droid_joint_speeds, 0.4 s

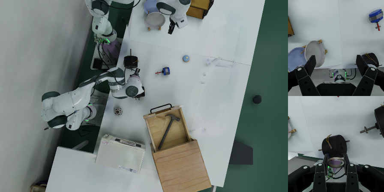R joints 4 -12 28 -115 33 112 29, 391 12 303, -8 44 -90, -12 -90 -43, 32. L joints 2 3 -5 -86 1 86 4, 554 395 366, -5 2 -100, -6 -100 -1, 87. Camera 503 -193 1554, -1 5 -100, 97 25 0

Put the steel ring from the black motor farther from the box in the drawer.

[-0.11, 0.01, -0.36, 0.13, -0.03, -0.13, -1.08, 1.00, 0.00, 0.00, 0.00, 0.00, 0.00, 0.00, 0.00, 0.00]
